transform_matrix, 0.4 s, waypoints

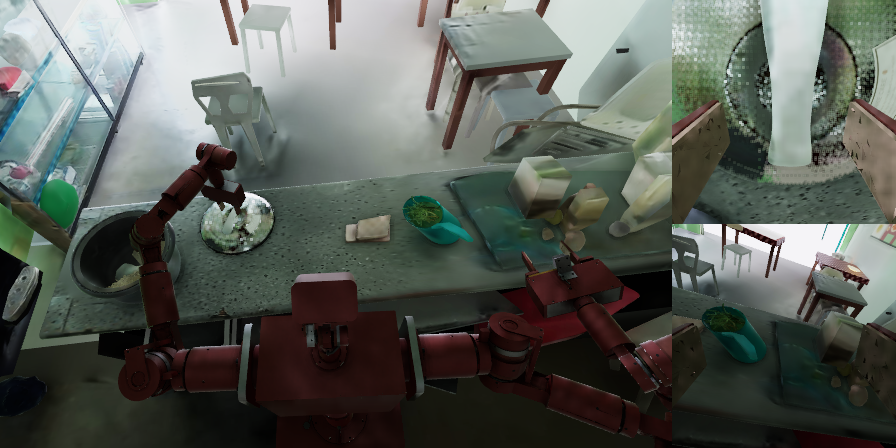R 177 -482 420, 94 1 -35, 12 -95 29, 74. L 586 348 92, 0 0 -100, -36 -93 0, 55. Camera -178 -21 1124, 55 -1 -84, -5 -100 -2
right matrix: 0.327 0.116 0.938 0.177 0.310 -0.951 0.009 -0.482 0.893 0.288 -0.347 0.420; gripper: 0.074
left matrix: 0.932 -0.362 -0.004 0.586 -0.362 -0.932 0.005 0.348 -0.005 -0.003 -1.000 0.092; gripper: 0.055

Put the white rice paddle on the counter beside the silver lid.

right matrix: 0.326 0.115 0.938 0.177 0.309 -0.951 0.009 -0.482 0.894 0.287 -0.345 0.420; gripper: 0.073
left matrix: 0.993 0.101 0.067 0.543 0.101 -0.995 0.012 0.402 0.068 -0.005 -0.998 0.201; gripper: 0.054
